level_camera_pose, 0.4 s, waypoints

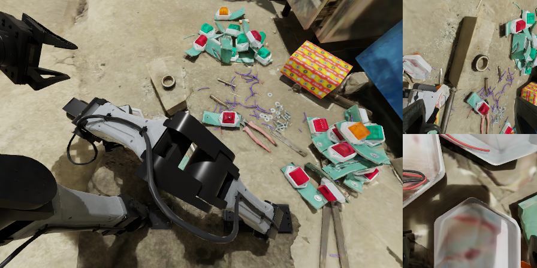R -237 527 189, -8 97 21, 95 2 30, 98. L -307 272 285, 35 77 53, 55 -63 55, 73. Camera 563, 1 93 37, 100 -1 0
R441632297492597521595502530098 L423568321535577553555437555073

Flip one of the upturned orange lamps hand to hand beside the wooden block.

R442635297495598519595499530038 L421570325541573554541432561070
